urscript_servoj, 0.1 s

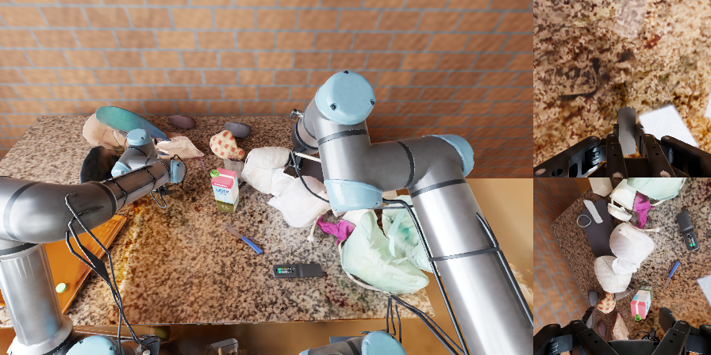R joints 100 -112 93 -103 -89 -59, 407 -134 527, 52 12 -85, -81 37 -45, 87. L joints 80 -61 96 -125 -90 -95, 640 374 57, 0 0 -100, -100 8 0, 25. Camera -75 -48 998, 64 -2 -77, -2 -100 2
servoj([1.7530, -1.9518, 1.6237, -1.8051, -1.5523, -1.0285]) # right
rq_move(2) # right
servoj([1.3998, -1.0617, 1.6789, -2.1853, -1.5700, -1.6587]) # left
rq_move(183) # left

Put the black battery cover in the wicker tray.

rq_move(0) # right
servoj([1.4001, -1.0682, 1.6761, -2.1823, -1.5701, -1.6581]) # left
rq_move(254) # left
